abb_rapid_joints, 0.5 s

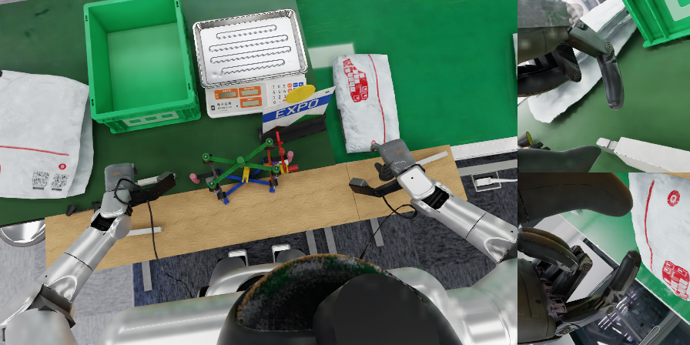R joints -19 -58 55 -96 53 3 19, 362 -372 82, 27 -25 -93, 96 13 24, 32, tips 68 135 109, 68 147 132, 26 100 80, 23 99 84, 8 124 87. L joints -24 39 -53 -81 -34 -4 33, 392 356 50, 15 14 -98, -98 -12 -17, 30, tips 41 -131 115, 23 -140 147, -11 -109 87, -17 -111 85, -26 -133 88. Camera 155 10 1008, 22 -3 -98, -13 -99 0
T_ROB_R: MoveAbsJ [-19.3,-58.5,54.5,-95.9,52.9,3.5,19.2], vmax, fine, tool0;
T_ROB_R: g_MoveTo 31.9;
T_ROB_R: Set_thumb [68.0,135.1,108.6];
T_ROB_R: Set_index [67.8,146.9,132.1];
T_ROB_R: Set_middle [26.1,100.4,80.5];
T_ROB_R: Set_ring [22.5,98.8,84.0];
T_ROB_R: Set_little [8.4,124.1,87.4];
T_ROB_L: MoveAbsJ [-23.8,38.7,-52.5,-80.5,-34.1,-3.9,33.1], vmax, fine, tool0;
T_ROB_L: g_MoveTo 30.4;
T_ROB_L: Set_thumb [40.5,-131.3,114.5];
T_ROB_L: Set_index [23.0,-139.7,146.8];
T_ROB_L: Set_middle [-11.1,-108.8,86.7];
T_ROB_L: Set_ring [-17.2,-111.3,84.9];
T_ROB_L: Set_little [-26.2,-132.7,88.1];

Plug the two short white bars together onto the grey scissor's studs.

T_ROB_R: MoveAbsJ [-22.0,-66.0,56.7,-81.7,57.8,1.7,5.3], vmax, fine, tool0;
T_ROB_R: g_MoveTo 30.4;
T_ROB_R: Set_thumb [67.9,135.4,108.2];
T_ROB_R: Set_index [67.7,146.1,132.0];
T_ROB_R: Set_ring [22.5,98.8,83.9];
T_ROB_L: MoveAbsJ [-21.0,36.9,-47.6,-80.7,-37.2,-6.3,31.5], vmax, fine, tool0;
T_ROB_L: g_MoveTo 28.7;
T_ROB_L: Set_index [22.9,-139.0,146.5];
T_ROB_L: Set_middle [-11.1,-108.8,86.6];
